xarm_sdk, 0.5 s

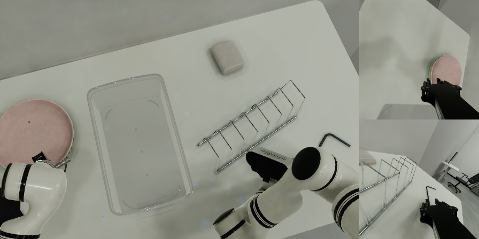R 252 -351 31, 30 -78 -55, -70 -57 43, 28. L 431 229 80, 34 9 -93, 90 25 36, 29. Camera 116 27 1022, 33 -12 -94, -33 -94 0
right.set_servo_cartesian([251.8, -351.3, 31.0, 141.9, -45.8, -21.7])
right.set_gripper_position(359)
left.set_servo_cartesian([431.1, 228.7, 79.6, 159.1, 0.1, 105.2])
left.set_gripper_position(364)

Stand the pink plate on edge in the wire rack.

right.set_servo_cartesian([254.3, -357.9, 53.0, 142.6, -45.3, -20.7])
right.set_gripper_position(374)
left.set_servo_cartesian([443.9, 230.0, 57.7, 159.0, 0.1, 105.1])
left.set_gripper_position(348)
